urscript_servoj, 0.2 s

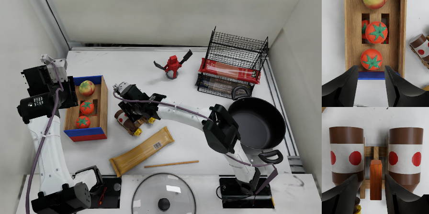R joints 59 127 105 -28 8 9, 305 166 78, 44 47 -76, 73 -68 0, 36. L joints 18 63 79 -61 8 9, 260 371 274, 70 8 -71, 11 -99 0, 36. Camera -155 46 951, 49 -1 -87, 0 -100 1
servoj([1.0322, 2.2172, 1.8376, -0.4913, 0.1382, 0.1598]) # right
rq_move(150) # right
servoj([0.3223, 1.0944, 1.3832, -1.0713, 0.1452, 0.1557]) # left
rq_move(149) # left

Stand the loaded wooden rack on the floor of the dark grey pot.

servoj([1.0241, 2.2187, 1.8341, -0.4832, 0.1407, 0.1629]) # right
rq_move(151) # left
